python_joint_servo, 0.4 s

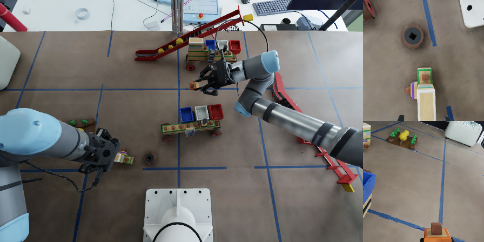R joints 43 -46 43 14 128 -13, 561 -91 90, 6 81 -58, 94 15 31, 32. L joints -21 -100 -128 -86 -104 30, 254 256 144, -1 1 -100, -96 28 1, 52. Camera 184 -5 699, 32 -2 -95, -3 -100 1
right.servo_j([0.743, -0.796, 0.759, 0.240, 2.226, -0.218])
right.gripper.move(0.032)
left.servo_j([-0.362, -1.741, -2.242, -1.493, -1.815, 0.522])
left.gripper.move(0.052)

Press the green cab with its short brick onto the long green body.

right.gripper.move(0.000)
left.servo_j([-0.367, -1.640, -2.191, -1.648, -1.820, 0.436])
